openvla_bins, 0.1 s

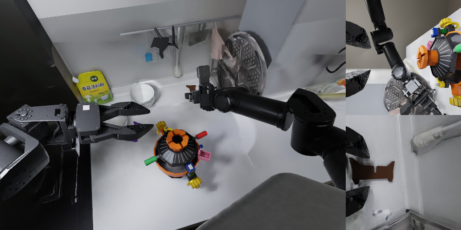R 111 -107 981, -11 -18 98, 99 -12 9, 56. L -64 10 491, 93 -6 35, -26 -80 55, 40. Camera 766, 0 -56 -83

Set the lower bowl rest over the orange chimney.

128 128 129 128 128 128 144 128 128 128 128 128 128 110
